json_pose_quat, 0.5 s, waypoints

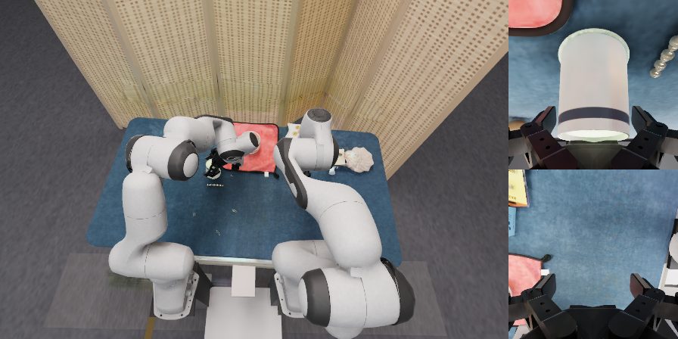R 331 -249 307, -1 0 -100, -100 -3 1, 85. L 509 158 58, 2 71 -71, -100 3 0, 85. Camera -196 -44 1231, 51 -2 -86, -1 -100 2
{"right": {"position": [0.331, -0.249, 0.307], "rotation": [0.004, 0.717, -0.697, -0.005], "gripper": 0.085}, "left": {"position": [0.509, 0.158, 0.058], "rotation": [0.274, -0.644, 0.663, 0.266], "gripper": 0.085}}

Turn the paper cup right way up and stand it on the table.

{"left": {"gripper": 0.057}}
